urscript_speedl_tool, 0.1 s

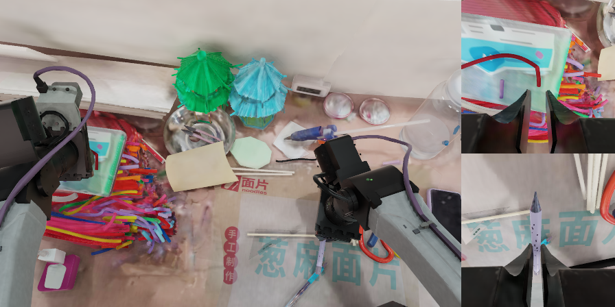R 185 729 149, 0 99 11, 97 2 -22, 8. L -270 625 271, 0 75 66, 100 1 -2, 17. Camera 798, 0 91 41, 100 0 0

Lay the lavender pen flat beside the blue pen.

speedl(in_tool([-0.184, 0.136, 0.094, -0.45, -0.31, 1.08]), a=5) # right
rq_move(255) # right
speedl(in_tool([0.000, 0.000, 0.000, 0.00, 0.00, 0.00]), a=5) # left
rq_move(204) # left
